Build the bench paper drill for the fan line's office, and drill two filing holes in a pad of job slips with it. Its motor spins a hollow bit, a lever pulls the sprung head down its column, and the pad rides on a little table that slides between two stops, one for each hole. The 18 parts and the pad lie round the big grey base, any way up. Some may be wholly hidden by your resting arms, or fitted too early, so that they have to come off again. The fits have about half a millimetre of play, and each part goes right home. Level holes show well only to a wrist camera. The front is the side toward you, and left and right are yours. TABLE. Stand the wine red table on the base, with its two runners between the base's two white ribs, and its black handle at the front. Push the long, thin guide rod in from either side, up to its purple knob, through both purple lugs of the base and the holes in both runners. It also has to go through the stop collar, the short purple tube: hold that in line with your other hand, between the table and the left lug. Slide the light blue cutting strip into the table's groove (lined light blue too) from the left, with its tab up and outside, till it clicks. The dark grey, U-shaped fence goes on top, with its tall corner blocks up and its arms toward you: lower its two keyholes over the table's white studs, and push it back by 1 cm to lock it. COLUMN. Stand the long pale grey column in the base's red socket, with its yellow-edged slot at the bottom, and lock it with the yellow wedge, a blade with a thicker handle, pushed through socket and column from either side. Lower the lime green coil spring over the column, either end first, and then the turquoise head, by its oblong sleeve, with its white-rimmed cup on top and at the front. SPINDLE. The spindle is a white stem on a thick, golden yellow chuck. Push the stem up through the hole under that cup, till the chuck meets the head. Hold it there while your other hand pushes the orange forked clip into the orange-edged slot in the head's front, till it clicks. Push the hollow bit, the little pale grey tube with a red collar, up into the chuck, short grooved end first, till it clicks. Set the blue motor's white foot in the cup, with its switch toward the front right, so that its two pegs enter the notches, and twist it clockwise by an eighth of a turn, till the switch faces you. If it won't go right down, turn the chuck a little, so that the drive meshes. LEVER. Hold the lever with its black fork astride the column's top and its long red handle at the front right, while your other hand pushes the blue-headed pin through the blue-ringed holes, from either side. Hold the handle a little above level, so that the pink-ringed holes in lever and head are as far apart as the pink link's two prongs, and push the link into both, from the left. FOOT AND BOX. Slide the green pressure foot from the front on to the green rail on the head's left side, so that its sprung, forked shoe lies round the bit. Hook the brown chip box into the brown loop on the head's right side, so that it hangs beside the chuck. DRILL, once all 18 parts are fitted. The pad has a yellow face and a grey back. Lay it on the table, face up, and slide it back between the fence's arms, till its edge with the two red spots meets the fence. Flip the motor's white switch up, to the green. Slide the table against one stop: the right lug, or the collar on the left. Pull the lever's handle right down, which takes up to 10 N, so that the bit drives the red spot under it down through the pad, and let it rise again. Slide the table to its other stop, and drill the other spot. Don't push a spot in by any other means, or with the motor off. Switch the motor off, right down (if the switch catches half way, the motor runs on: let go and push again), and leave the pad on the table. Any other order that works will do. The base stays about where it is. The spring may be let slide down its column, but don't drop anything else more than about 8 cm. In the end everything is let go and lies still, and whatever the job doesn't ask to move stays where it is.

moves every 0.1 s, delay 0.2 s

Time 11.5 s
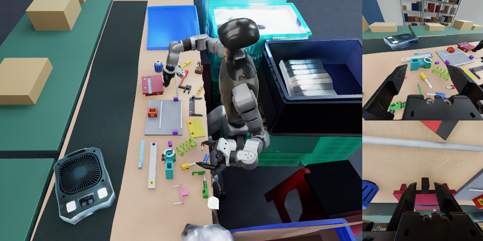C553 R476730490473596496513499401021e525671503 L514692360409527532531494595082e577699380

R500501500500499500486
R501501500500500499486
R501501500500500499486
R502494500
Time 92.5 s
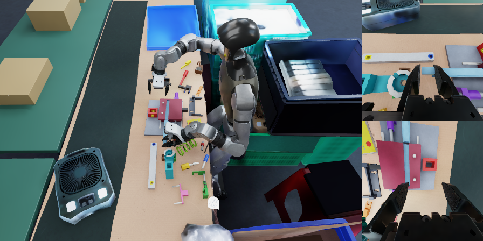C553 R471708448488595472401487501068e509662489 L476721389420560502502499600025e552700371

L501499508
L501499508
L500500507
L500499505
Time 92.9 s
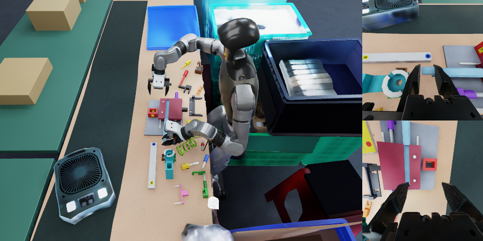C553 R471708448488595472401487501068e509662489 L476720391420560502502499600025e551701372

L500499504
L500500504
L500500504
L501500505
L501499506
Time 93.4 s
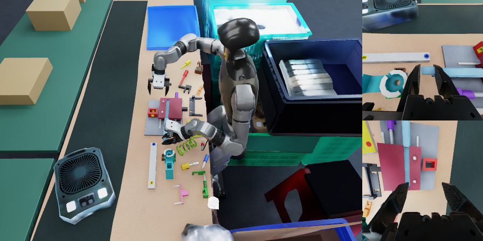C553 R471708448488595472401487501068e509662489 L476720392420560502502499600025e551701373

L500498506
L500498506
L501499504
L502500503
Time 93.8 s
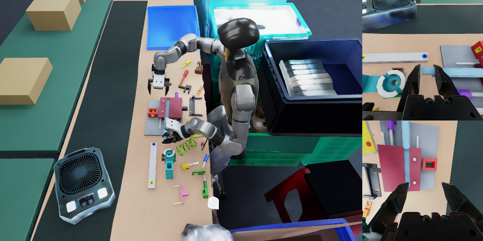C553 R471708448488595472401487501068e509662489 L476720393420560502502499600025e551702374

L502501503
L501502503
L500502503
L499502502
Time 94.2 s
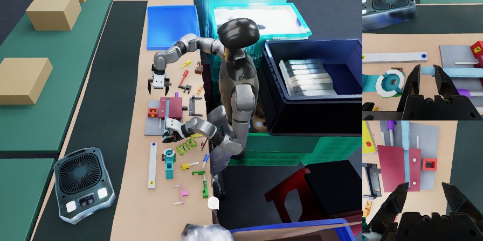C553 R471708448488595472401487501068e509662489 L476720394420560502502499600025e551702374

L499502501
L498501500
L499500500
L499499501
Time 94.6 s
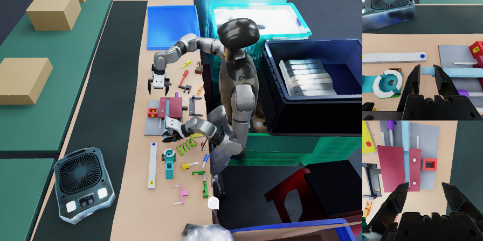C553 R471708448488595472401487501068e509662489 L476720394420559503503499600025e550702374

L501499501
L501499500
L501499502
L501500504
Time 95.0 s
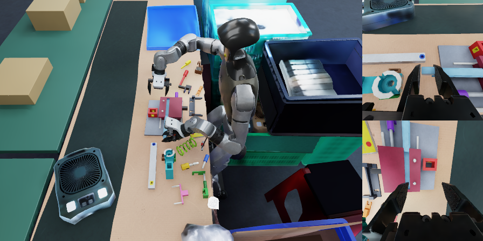C553 R471708448488595472401487501068e509662489 L476720395420560503503499600025e550702375

L501501505
L501501504
L500500503
hold
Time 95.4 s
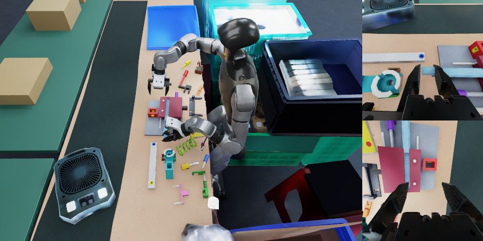C553 R471708448488595472401487501068e509662489 L476720396420560503503499600025e550703375

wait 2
L501500504
L500500507
L500500508
L500500507
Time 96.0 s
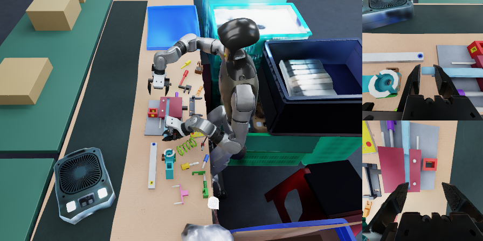C553 R471708448488595472401487501068e509662489 L476720397420560503502498600025e550703376

L500500506
L500499507
L501500506
L501500506
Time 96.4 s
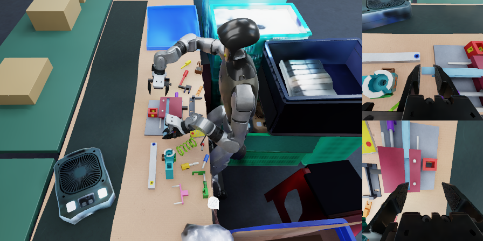C553 R471708448488595472401487501068e509662489 L476720399420560503503498600025e549704377

L500500506
L500500506
L500500505
L500500505
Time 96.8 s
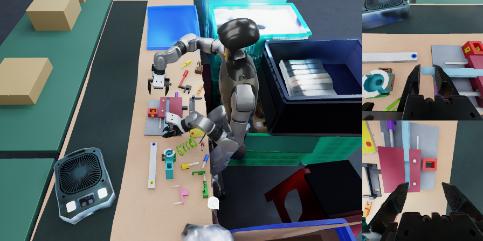C553 R471708448488595472401487501068e509662489 L476720401420560503503499600025e549704379

L500500506
L500500506
L500500507
L500500506
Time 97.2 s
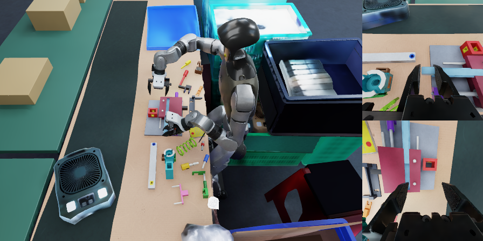C553 R471708448488595472401487501068e509662489 L476720403420560503503499600025e548705380

L500500504
L500500502
hold
hold
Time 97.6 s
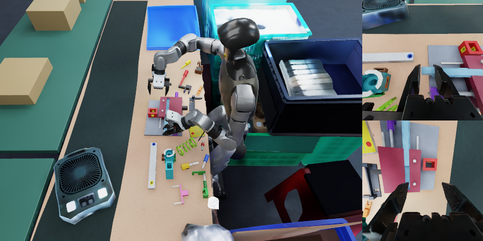C553 R471708448488595472401487501068e509662489 L476720404420560503503499600025e547705382

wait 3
L500500506
L500500512
L501501511
L501501512
L501500514
L501501511
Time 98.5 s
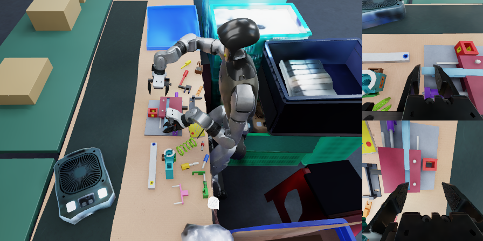C553 R471708448488595472401487501068e509662489 L476720408420560503503499600025e547706384

L501501511
L501501513
L501501511
L501501510
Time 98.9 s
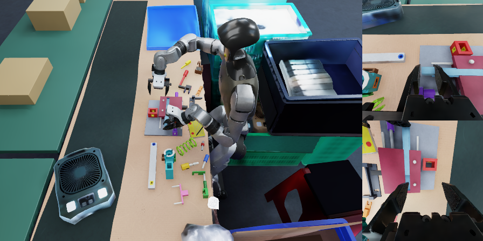C553 R471708448488595472401487501068e509662489 L476720412420559503503499600025e546706387

L501501511
L501501512
L501501508
L501501508
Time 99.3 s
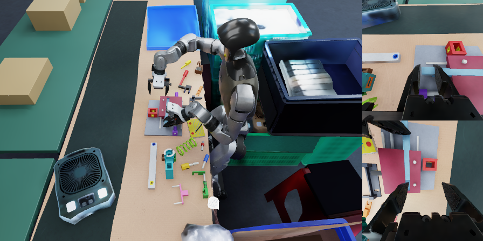C553 R471708448488595472401487501068e509662489 L476720416420559502503500600025e545707390

L501501509501501499490
L501501509
L501501509
L501501509
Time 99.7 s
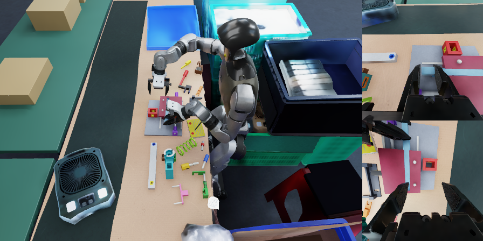C553 R471708448488595472401487501068e509662489 L476720418420560502502499600025e545707392

L501501508
L501501508
L501501508
L501501508
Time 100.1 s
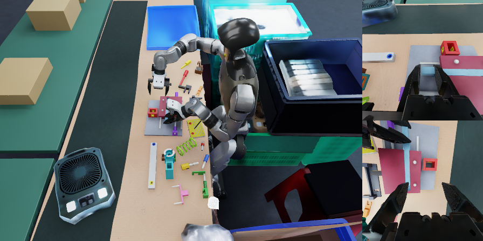C553 R471708448488595472401487501068e509662489 L476720420420560502502500600025e544707393

L501501508
L501501509
L501501509
L502501509
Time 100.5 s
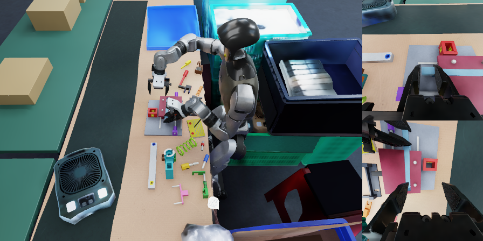C553 R471708448488595472401487501068e509662489 L476720422420560501501500600025e544707394

L502501510
L503500511502503500490
L503500512503503500490
L503500512503504499490
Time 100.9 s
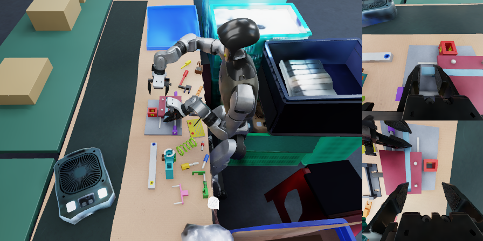C553 R471708448488595472401487501068e509662489 L476720422420559500500500600025e544707395

L503501510502503499490
L503501510502503499490
L503500510502503499490
L503500509502503499490
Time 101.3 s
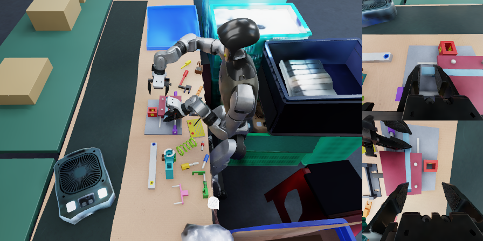C553 R471708448488595472401487501068e509662489 L476720423419559500500500600025e544707395

L503500509502504499490
L502500508502504500490
L502500508502503500490
L502500506
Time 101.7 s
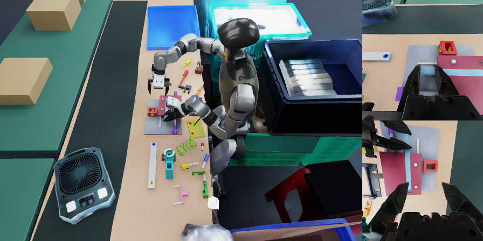C553 R471708448488595472401487501068e509662489 L476720424420560501501500600025e544707396

L501500503
hold
hold
hold
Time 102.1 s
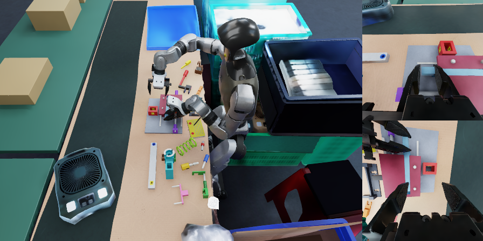C553 R471708448488595472401487501068e509662489 L477720425420559503503499600025e544707396

L500500503
L500500505
L500500506
L499500505498499500490
L499500503498498501490
L499500502
L499500501498499501490
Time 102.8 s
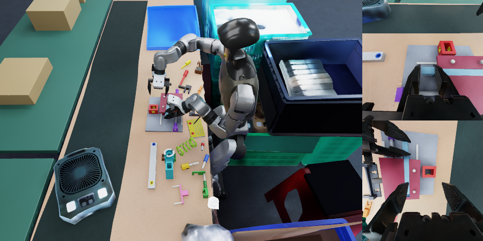C553 R471708448488595472401487501068e509662489 L477720428420560504504497600025e543707397

L499500501
L499500501499500500490
L499499502
L499499503499501500490
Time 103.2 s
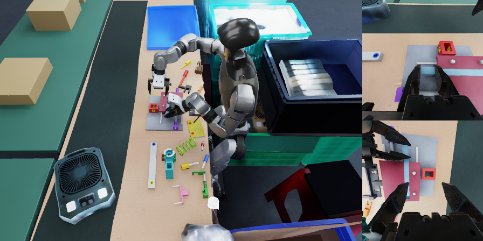C553 R471708448488595472401487501068e509662489 L477720430420560504504497600025e543707399

L500499502
hold
hold
hold
